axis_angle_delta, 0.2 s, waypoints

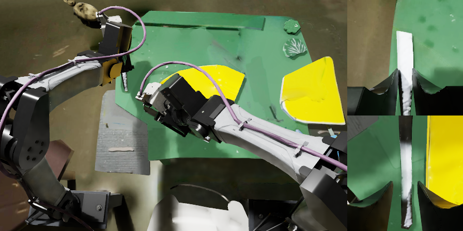R 251 15 44, 21 47 -86, 91 -41 1, 35. L 453 206 21, 64 18 -75, 22 -97 -5, 19. Camera 66 -12 739, 28 5 -96, 4 -100 -4

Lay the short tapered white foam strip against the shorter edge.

right position: 0.9 -0.9 6.4; rotation: 0.33 0.00 -0.94 6.3; gripper: 3.6
left position: 0.6 -0.1 2.9; rotation: -0.31 -0.95 0.00 4.1; gripper: 0.7
